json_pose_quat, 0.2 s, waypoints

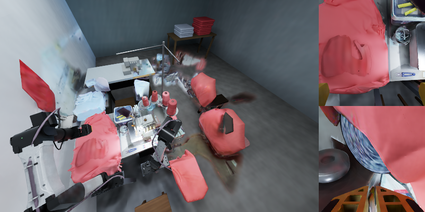R 263 -350 73, 50 24 -83, -84 -9 -53, 6. L 274 207 430, 45 -3 -89, -1 -100 3, 94. Camera -83 -173 976, 57 -20 -80, -32 -95 0
{"right": {"position": [0.263, -0.350, 0.073], "rotation": [0.268, -0.728, 0.620, -0.117], "gripper": 0.006}, "left": {"position": [0.274, 0.207, 0.430], "rotation": [0.016, 0.973, -0.001, 0.231], "gripper": 0.094}}

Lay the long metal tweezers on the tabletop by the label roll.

{"right": {"position": [0.245, -0.365, 0.091], "rotation": [0.259, -0.747, 0.600, -0.124], "gripper": 0.002}, "left": {"position": [0.274, 0.207, 0.431], "rotation": [0.016, 0.973, -0.002, 0.231]}}
